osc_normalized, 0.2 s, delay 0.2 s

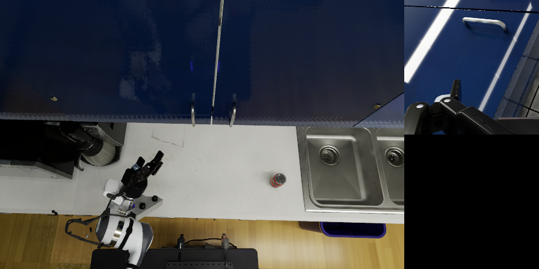R 491 141 533, 57 -51 65, 42 -49 -76, 87. Camera 276 -12 1327, 34 0 -94, -1 -100 0

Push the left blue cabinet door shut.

[0.002, -0.001, -0.003, 0.000, 0.007, 0.002, -1.00]
